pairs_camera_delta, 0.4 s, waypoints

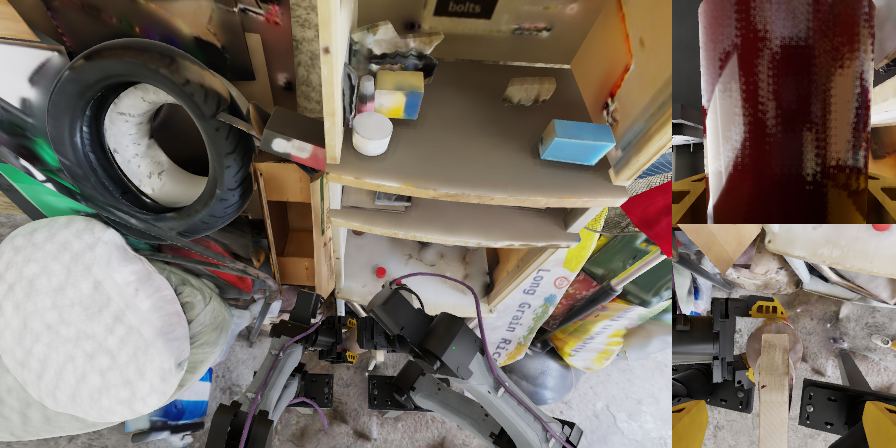R 100 228 744, -23 19 95, 97 7 22, 75. L 46 306 903, 79 31 53, 4 -89 46, 59. Camera 1482, -1 -54 -84

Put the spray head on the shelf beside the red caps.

R: position x=-1 y=+11 z=-10 rotation rx=-6.9 ry=-1.6 rz=+2.4 grip=-8 | L: position x=+6 y=-12 z=+1 rotation rx=+8.0 ry=+1.8 rz=+2.1 grip=-40
